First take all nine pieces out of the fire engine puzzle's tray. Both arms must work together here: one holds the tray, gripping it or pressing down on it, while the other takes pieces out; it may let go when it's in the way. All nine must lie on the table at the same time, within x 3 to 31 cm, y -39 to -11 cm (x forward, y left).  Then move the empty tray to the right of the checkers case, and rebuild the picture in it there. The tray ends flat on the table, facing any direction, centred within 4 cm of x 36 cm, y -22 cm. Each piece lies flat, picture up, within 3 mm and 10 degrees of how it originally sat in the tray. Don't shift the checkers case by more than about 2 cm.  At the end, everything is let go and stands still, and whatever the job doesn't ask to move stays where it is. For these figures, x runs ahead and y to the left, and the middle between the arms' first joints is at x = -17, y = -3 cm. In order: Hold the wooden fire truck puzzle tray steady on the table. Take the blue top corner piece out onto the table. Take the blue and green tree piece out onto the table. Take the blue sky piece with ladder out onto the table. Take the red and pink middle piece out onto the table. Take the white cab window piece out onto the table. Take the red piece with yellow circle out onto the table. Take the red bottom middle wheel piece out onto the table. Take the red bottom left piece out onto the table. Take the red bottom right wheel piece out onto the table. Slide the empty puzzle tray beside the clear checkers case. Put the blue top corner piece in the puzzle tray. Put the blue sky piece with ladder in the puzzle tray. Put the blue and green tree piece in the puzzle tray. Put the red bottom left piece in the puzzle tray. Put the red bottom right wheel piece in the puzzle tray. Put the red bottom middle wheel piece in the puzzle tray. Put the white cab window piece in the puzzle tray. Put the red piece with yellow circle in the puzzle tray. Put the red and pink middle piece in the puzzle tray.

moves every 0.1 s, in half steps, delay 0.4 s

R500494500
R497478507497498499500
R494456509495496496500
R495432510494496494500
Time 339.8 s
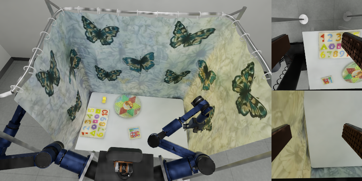C557 R610781343500600500401500511075 L366768349498600502509498600075

R497408509493496493500
R499384506492498488500
R502362499493500485500
R504342488496502483500
R507328474499504479500
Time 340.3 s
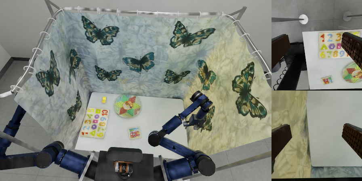C557 R609770344504600496401504510075 L366768349498600502509498600075

R511318457499508477500
R511312440502514477500
R511314424506518477500
R511324410511522476500
R509338396515524479500
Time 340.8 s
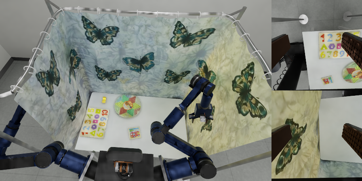C557 R610730339520597489403521513075 L366768349498600502509498600075

R507356389517524482500
R505376385516526485500
R505400390518526488500
R504424402518522491500
R502444418515518493500
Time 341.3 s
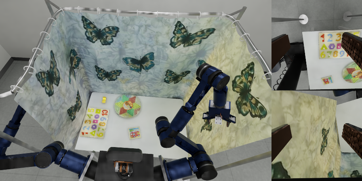C557 R613684315538592490415539534075 L366768349498600502509498600075

R500462438511514495500
R501480464508506497500
R502494489
hold
hold
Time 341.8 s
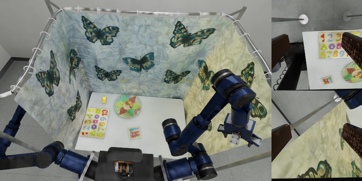C557 R613662289545589494428540557075 L366768349498600502509498600075

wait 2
R503496498
R517488489506500494500
R535478477515500486500
R549466466522500479500
R563454450528502473500
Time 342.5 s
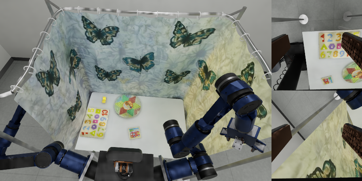C557 R613661286546589495430539559075 L366768349498600502509498600075

R574442433534504468500
R582434416539506465500
R586428394544508462500
R588424372549512459500
R588426345552516459500
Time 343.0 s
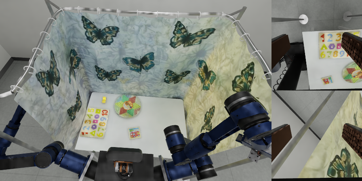C557 R626652277561578510438540567075 L366768349498600502509498600075

R584436320552518459500
R577450295555522460500
R568470273556526461500
R560496257555530464500
R550524249555532467500
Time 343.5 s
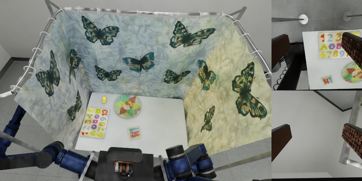C557 R650632244587541527460526588075 L366768349498600502509498600075

R540554248553532471500
R529582253550534475500
R519604267546534480500
R508620288541532483500
R500628312538530485500
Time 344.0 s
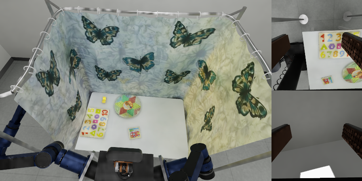C557 R667628182599497510490486598075 L366768349498600502509498600075

R494630340534528490500
R490620371526524493500
R491602401520520494500
R492578432515514497500
R495546463509508499500
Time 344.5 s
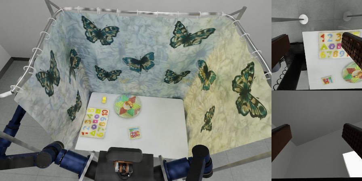C557 R670655125595482475513449585075 L366768349498600502509498600075

R499518487
R499504498
hold
hold
hold
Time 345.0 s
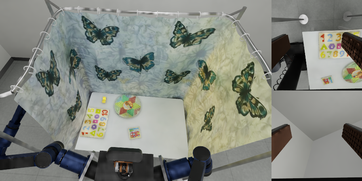C557 R668675105590483459522437575075 L366768349498600502509498600075

R506502494
R516506478500504500500
R531514456502510499500
R546522439503516498500
R562532427504518500500
R577542420504522500500
R588550415504526500500
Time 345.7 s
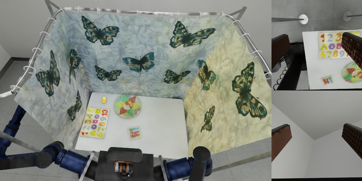C557 R669676101588483457524436573075 L366768349498600502509498600075

R596560419504526500500
R605566430503528501500
R609572444501530502500
R609574463500530500500
R608576483500532500500
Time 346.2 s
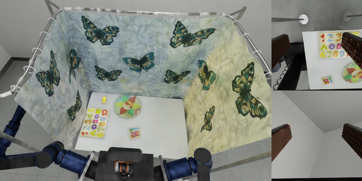C557 R686686079576484438538433564075 L366768349498600502509498600075

R604574507497532499500
R599568531497530499500
R590562551496528500500
R578552569496528500500
R567542585494528499500
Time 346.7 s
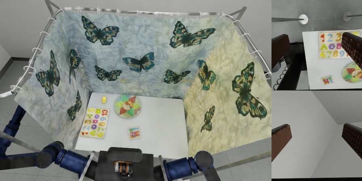C557 R710704066553483417556433549075 L366768349498600502509498600075

R555534596493526497500
R545526602493522500500
R532516601494520499500
R520510594495518496500
R514506584496514498500
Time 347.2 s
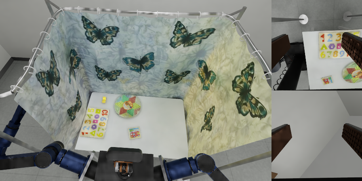C557 R727717082527478406568435535075 L366768349498600502509498600075

R511502572496510498500
R504500550496508498500
R502500529
R503500512
hold
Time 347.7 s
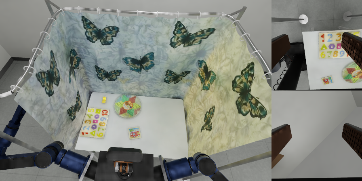C557 R733720106510472404572435526075 L366768349498600502509498600075

hold
hold
hold
R492508495499504503500
R474526486501510509500
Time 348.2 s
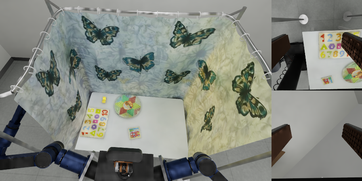C557 R734720111507471405572435525075 L366768349498600502509498600075

R449554476504518517500
R420582464506526525500
R393606460509532532500
R369626463511538543500
R346646468514544551500
R326658481515548557500
R312660500518550565500
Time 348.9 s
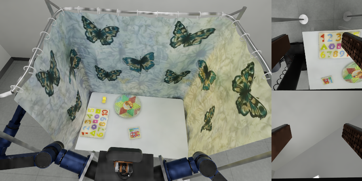C557 R720733105496474403584447511075 L366768349498600502509498600075

R298662519522552571500
R289656541524554577500
R287642564525554584500
R291626582528554587500
R299606601528554591500
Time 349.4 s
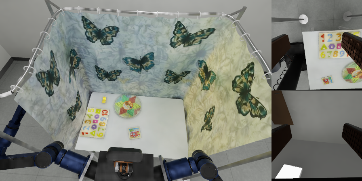C557 R675771101467477409594499466075 L366768349498600502509498600075

R310584615527552594500
R326564624527550594500
R346542630525548594500
R369522630521544596500
R388510625520542594500
